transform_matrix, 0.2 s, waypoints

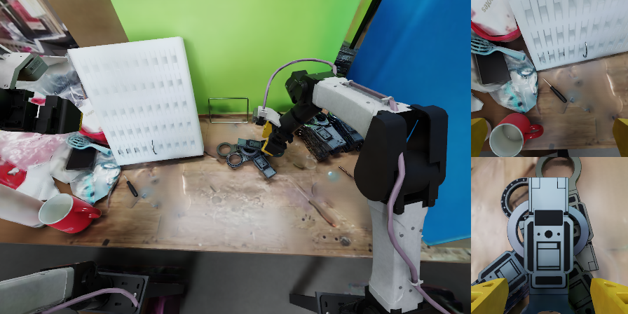R 427 -79 76, -10 59 -80, 99 -3 -14, 59. L 273 355 310, 46 1 -89, 0 -100 -1, 94. Camera 38 -25 587, 54 6 -84, 8 -100 -2
right matrix: 0.106 0.989 -0.100 0.427 0.811 -0.028 0.585 -0.079 0.576 -0.143 -0.805 0.076; gripper: 0.059
left matrix: 0.890 0.004 0.456 0.273 -0.001 -1.000 0.012 0.355 0.456 -0.011 -0.890 0.310; gripper: 0.094

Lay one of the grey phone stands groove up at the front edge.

right matrix: 0.116 0.986 -0.116 0.424 0.820 -0.030 0.571 -0.081 0.560 -0.162 -0.813 0.064; gripper: 0.058
left matrix: 0.890 0.004 0.457 0.273 -0.001 -1.000 0.012 0.355 0.457 -0.011 -0.889 0.310
